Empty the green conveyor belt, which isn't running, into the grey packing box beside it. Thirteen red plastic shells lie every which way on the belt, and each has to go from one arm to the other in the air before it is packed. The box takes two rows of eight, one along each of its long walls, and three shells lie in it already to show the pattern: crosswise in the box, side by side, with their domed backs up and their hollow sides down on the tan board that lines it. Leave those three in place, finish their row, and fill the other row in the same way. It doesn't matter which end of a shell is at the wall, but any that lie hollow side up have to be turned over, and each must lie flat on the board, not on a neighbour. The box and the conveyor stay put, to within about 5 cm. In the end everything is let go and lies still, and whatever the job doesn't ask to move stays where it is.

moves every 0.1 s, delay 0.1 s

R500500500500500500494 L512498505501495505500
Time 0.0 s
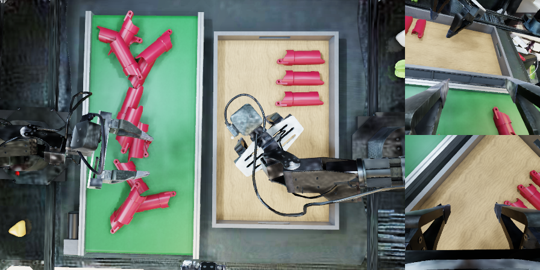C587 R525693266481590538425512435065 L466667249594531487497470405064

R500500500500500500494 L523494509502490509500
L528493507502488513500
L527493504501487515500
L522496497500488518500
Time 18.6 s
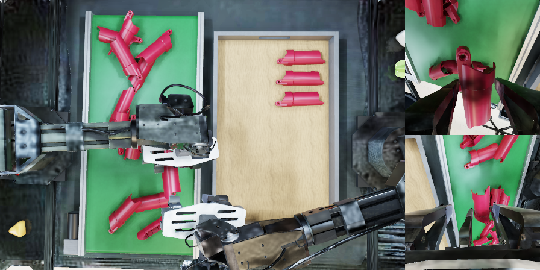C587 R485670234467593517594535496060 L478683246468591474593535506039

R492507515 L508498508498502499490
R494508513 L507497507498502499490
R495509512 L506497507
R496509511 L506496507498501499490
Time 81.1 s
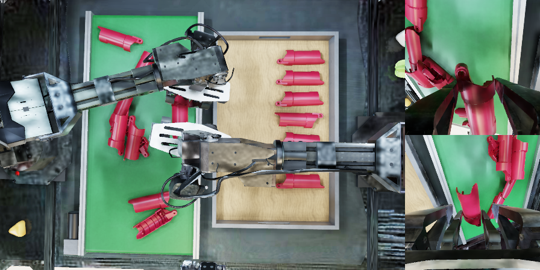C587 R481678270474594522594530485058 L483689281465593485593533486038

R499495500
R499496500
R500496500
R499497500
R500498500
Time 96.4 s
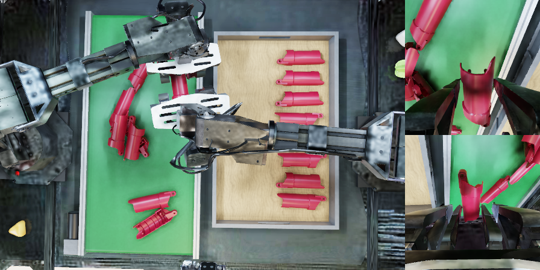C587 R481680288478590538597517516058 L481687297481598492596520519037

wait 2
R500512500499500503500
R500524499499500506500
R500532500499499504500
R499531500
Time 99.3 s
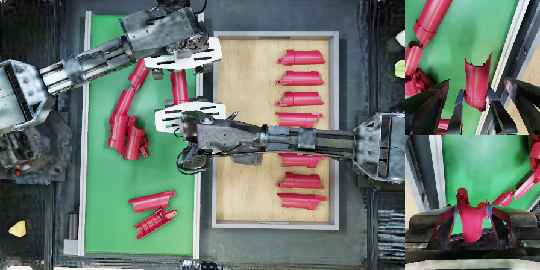C587 R480696286474590536597525509040 L481681299483598492597518517064

R536497527494523499490 L456496513502511497500
R534497526494523499490 L459505509503512496500
R532498521494522498490 L464510506503512496500
R527499520495522498490 L471512504503512497500
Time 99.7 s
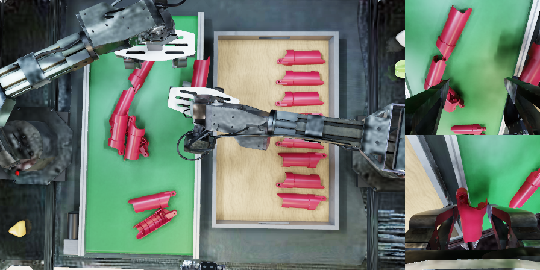C587 R491698294485593535596523481040 L470678301489599497599511503064

R523499520495523499490 L474513504503511498500
R520498519495523499490 L479513504503511498500
R518497519495523499490 L481513504503511498500
R517497518495522498490 L484513503503511499500
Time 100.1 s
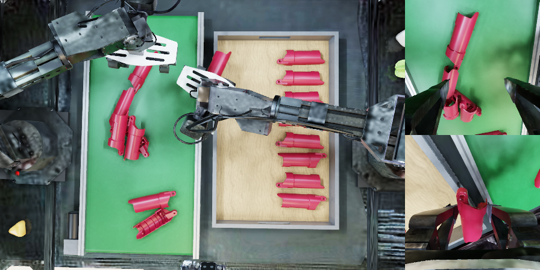C587 R499699300495595532587520454040 L463680301495600502599505489064

R516498518495522498490 L487513503503511499500
R516499516495522497490 L488512503503510500500
R515499516495523498490 L489512503502509500500
R514498516496523497490 L488513503502509500500
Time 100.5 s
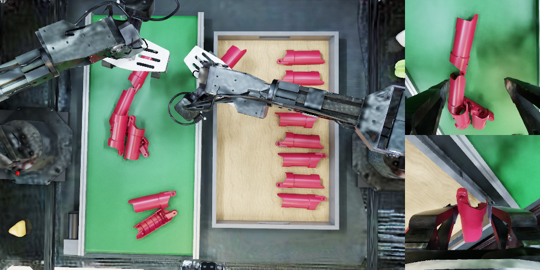C587 R505700305506596526571514431040 L460682301500600506597501476064

R514497515496523497490 L487513502502509500500
R514497514496522497490 L487512503503508501500
R514497513495522497490 L487511503502507501500
R514497514496522497490 L488511502502507501500
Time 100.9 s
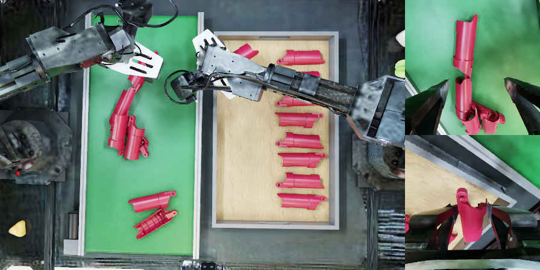C587 R511701309515597518550508414040 L458684300504600509594499466064

R514496513496522497490 L489511502502506501500
R514495512496522497490 L489511503501505502500
R514495512496522496490 L490510503501505502500
R513497512496521496490 L490510503501504502500
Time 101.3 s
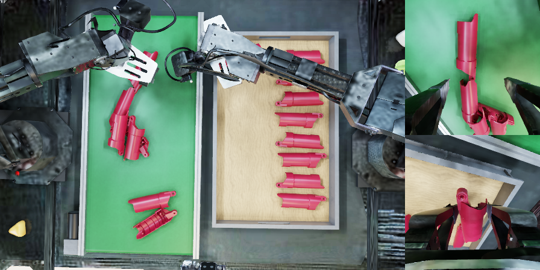C587 R516701311523597509525503403040 L456685300506599511592498460064

R513500511496521496490 L491509503501503502500
R512512507497515496490 L492509502500502503500
R510522504498509496490 L493508503500502503500
R508524502498505497490 L493508503500502503500
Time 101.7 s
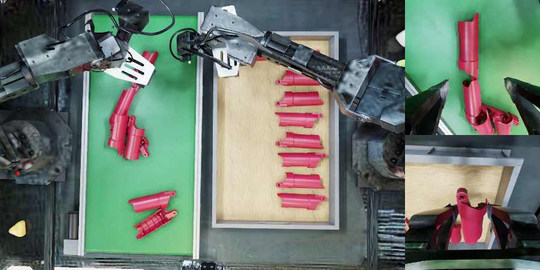C587 R520704314528596500502499400040 L455686300508599512590498457064

R507516499498503498490 L493508503
R505514500 L493508502
R503513499 L495506502
R504514500 L497505501
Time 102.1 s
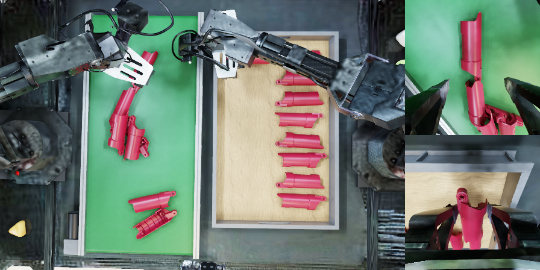C587 R520710313529596498499498400040 L454687300507599512590499456064

R503511499 L497505501
R503510498 L497505501
R503505499 L498504501
R503505499 L499503500
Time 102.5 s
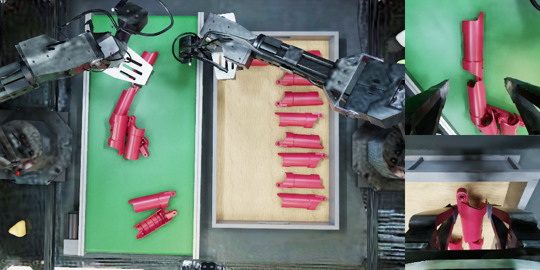C587 R520714313529596497499498400040 L453687300506599512590500456064

R502505500
R502506501 L499501500500501500500
R501505501
hold
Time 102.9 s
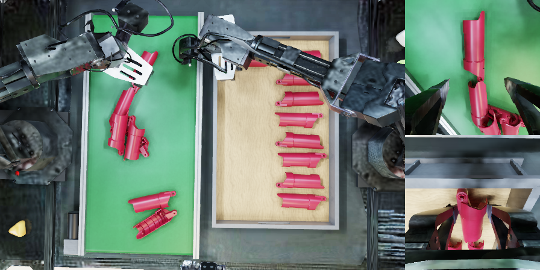C587 R520717313530595497499497400040 L453688300505599512589501455064

hold
R501497500
R501497500
R501497501
R501496500
R500497500
R500497501
R500497501
R500498501
R500497501
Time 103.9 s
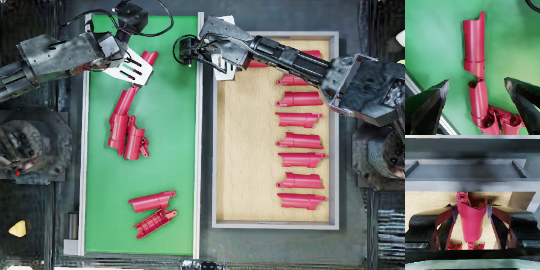C587 R520718313531595497499497400040 L453688300505599512589500455064

R500497502
R500497501
hold
hold
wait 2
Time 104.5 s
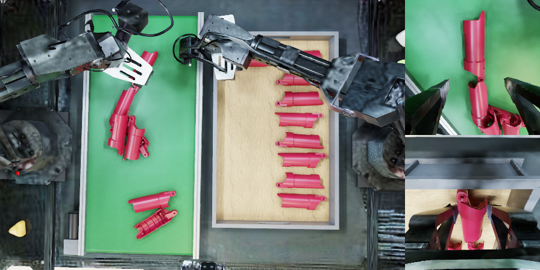C587 R520717314530595497498497400040 L453688300505599512589500455064

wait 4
R500500500501500499514
R500500500501500500507
R500499499500500500505
R499498499
R498484500
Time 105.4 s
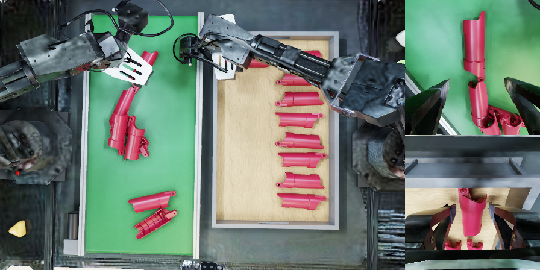C587 R520717314530595497499498400047 L453688300505599512589500455064

R498470501501500501500
R497459500502496503512
R498456499502492503512
R498464498502492502508
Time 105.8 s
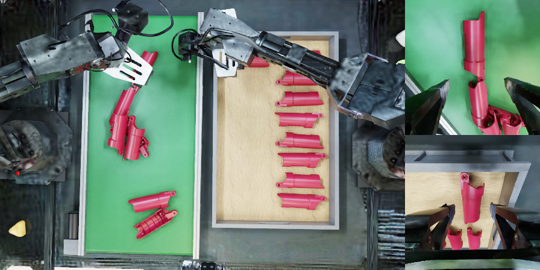C587 R520707314529596499500498400054 L453688300505599512589500455064

R501477494502488501500 L508508510494500503492
R503486491503483501500 L515516519488500507492
R503494492502487500500 L513513517491499505495
R501498492502486500500 L511517517489499505500
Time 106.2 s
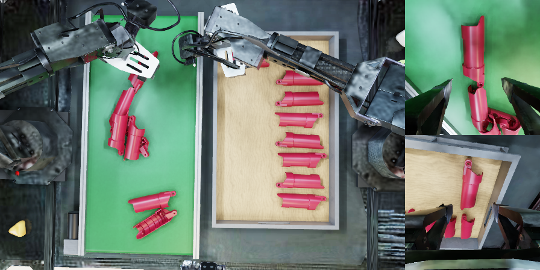C587 R521698314527596505514501401058 L455691304501600504589501455057

R500501493502484500500 L513524518486501506500
R499500495502487501500 L510520515488501505500
R496500494503486501500 L504525509492499503500
R494500494503484501500 L503531503493500502500
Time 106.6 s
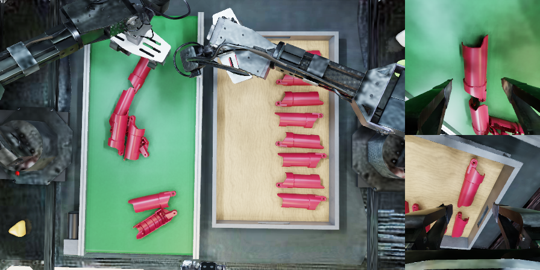C587 R521696313524596512530504405058 L458699309494599491589501454056

R491499492503481501500 L501532498495501502500
R489498492503481500500 L498528495497500502500
R488498493504481500500 L498520494
R487499493504482500500 L498516494
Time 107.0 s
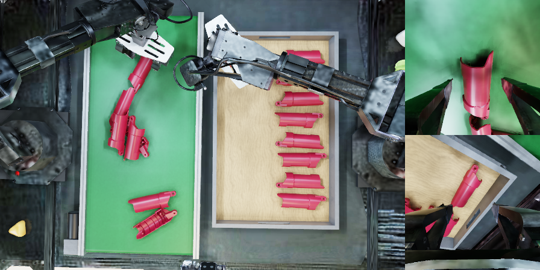C587 R517694313519596520549509414058 L458708309492599486589501454056

R484496493504482501500 L499507496
R483496494504483501500 L500501498500500499500
R482495493505483501500 L500500498
R481494493505483501500 L500500498
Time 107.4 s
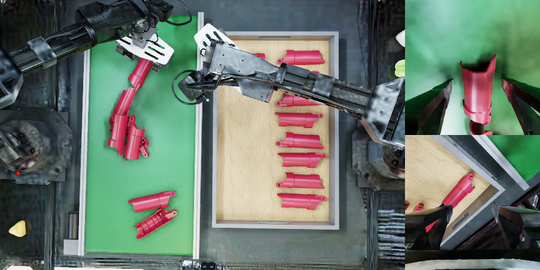C587 R512692312512595528566514426058 L457710309492599486589501454056

R481495493505484500500 L500501498
R481497493504484499500 L500501498
R481497492504485500500 L500500498
R481499492504485499500 L500501498
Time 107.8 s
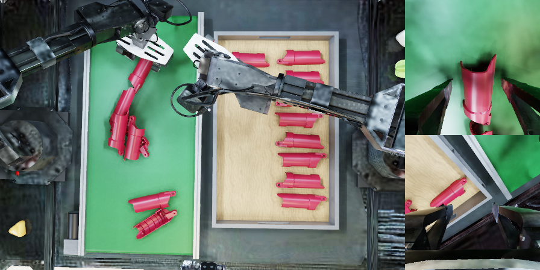C587 R506689311506593535579517441058 L457710309493599486589500454056

R481499491504486499500 L500501497499500500460
R481499491504486499500 L500501498499500501460
R482500491504486499500 L501500498500500500460
R482499491504487499500 L501501498500501500464
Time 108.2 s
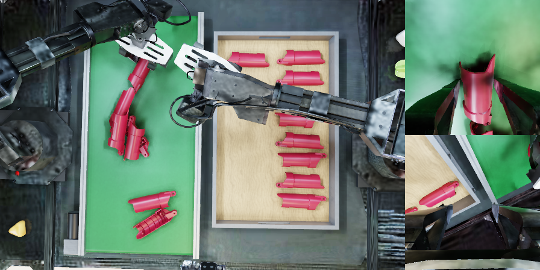C587 R500687309500592540588519456058 L457710309493599486589500455038

R483499492504487499500 L500501498500501501464
R483500491504488499500 L500501499500500501464
R484501492504488499500 L504499504500500500490
R485501491504489499500 L509496509501501499490
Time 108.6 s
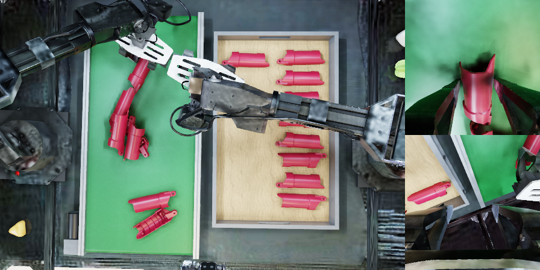C587 R495684307495590544593520470058 L457710309493599486589500455037

R485501491504489499500 L510493513
R485500491504489499500 L510492515
R486500491504490499500 L508478511
R486500491503491499500 L506466508502499498490
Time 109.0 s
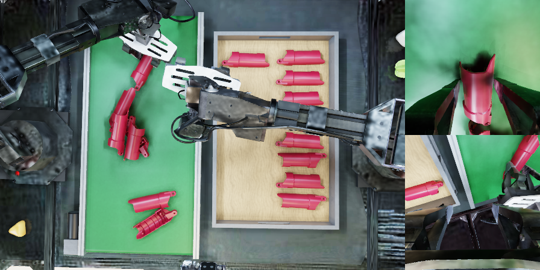C587 R491683304490588547596521482058 L460709311493599486589500454037

R487500491503491499500 L512460504504494501490
R487500492503491499500 L521456502506490503490
R489502493503493499500 L519466500505493503490
R490502493502494499500 L524473496506491504490
